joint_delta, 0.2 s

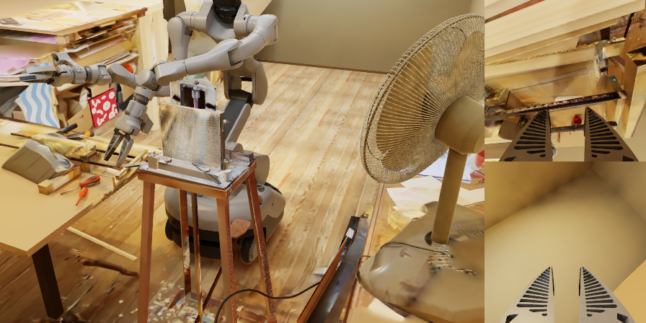R joints -32 5 30 -108 32 -28 4, 746 -454 327, 96 -20 21, -2 -78 -62, 48. L joints -32 4 98 -59 57 -26 -46, 720 -115 31, 61 -16 -77, 25 97 -1, 64. Base. Camera 1926 997 825, -81 -38 -46, -43 90 0

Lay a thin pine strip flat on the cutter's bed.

R500500500500500500500501 L493516492467489500479486
